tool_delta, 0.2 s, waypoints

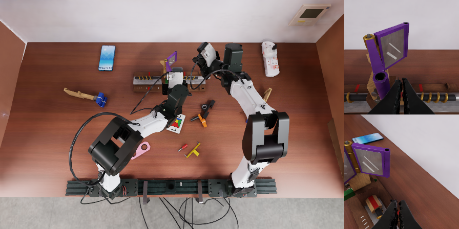R 100 706 477, -69 42 59, 61 -11 79, 0. L 12 736 425, 1 25 97, 100 0 -1, 0. Camera 903, 0 95 31, 100 0 0

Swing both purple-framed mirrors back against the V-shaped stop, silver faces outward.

R500501499499500500500 L510474484500502500500
